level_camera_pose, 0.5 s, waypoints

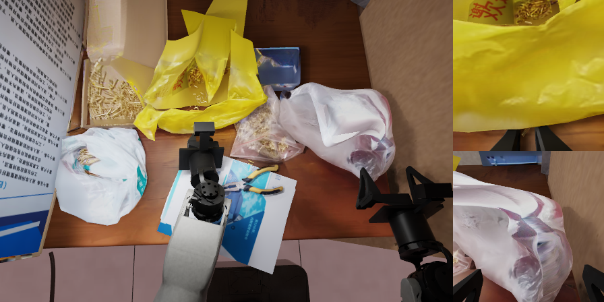R 323 549 96, -2 37 93, 100 0 3, 89. L -70 682 218, -18 51 84, 98 19 9, 13. Camera 694, 1 97 25, 100 -1 0
R581637274498537593600500503089 L483671304482551584598519509013

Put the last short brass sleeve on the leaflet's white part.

L482671304483552584598519508000
